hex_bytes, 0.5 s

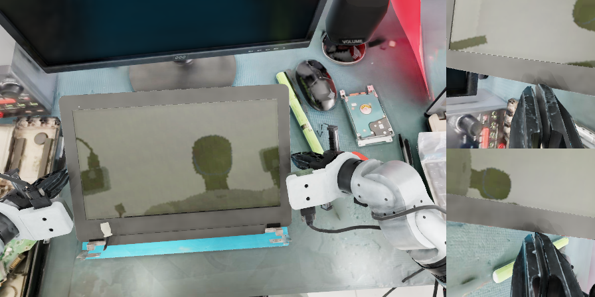R 121 540 194, -52 70 48, -20 -65 74, 0. L -258 531 163, 39 49 78, 18 79 -58, 0. Camera 639, 0 93 37, 100 0 0

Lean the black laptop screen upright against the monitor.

69FBF692039779B680FFF79049AA47B887E5AF1FFF
